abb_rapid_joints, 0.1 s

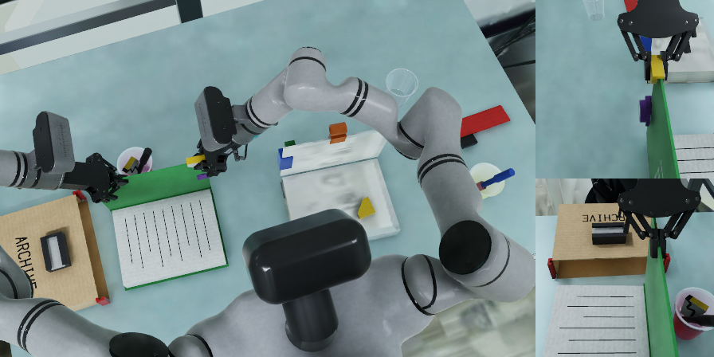R joints 66 100 -103 -82 -108 -81 152, 367 69 199, 11 57 -82, 99 -9 6, 13. L joints -46 -76 83 45 89 105 -86, 377 218 199, -1 -65 -76, -99 9 -6, 3. Camera -68 83 1194, 34 -12 -93, -32 -95 0
T_ROB_R: MoveAbsJ [65.7,99.7,-103.4,-81.5,-108.1,-81.5,152.3], vmax, fine, tool0;
T_ROB_R: g_MoveTo 13.2;
T_ROB_L: MoveAbsJ [-45.7,-76.0,83.2,44.8,89.3,105.3,-85.5], vmax, fine, tool0;
T_ROB_L: g_MoveTo 3.0;

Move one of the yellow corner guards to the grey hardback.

T_ROB_R: MoveAbsJ [65.6,99.2,-103.1,-82.0,-107.7,-82.0,152.3], vmax, fine, tool0;
T_ROB_R: g_MoveTo 0.0;
T_ROB_L: g_MoveTo 0.0;
